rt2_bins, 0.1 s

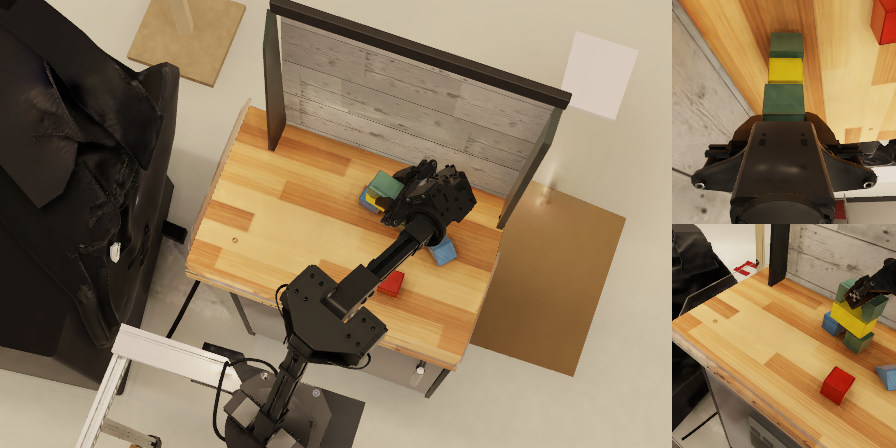R 340 -54 88, 14 48 -87, -96 27 -1, 31. Camera -69 -110 1442, 25 8 -97, 31 -95 0

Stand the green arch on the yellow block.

0 128 128 128 128 128 128 255
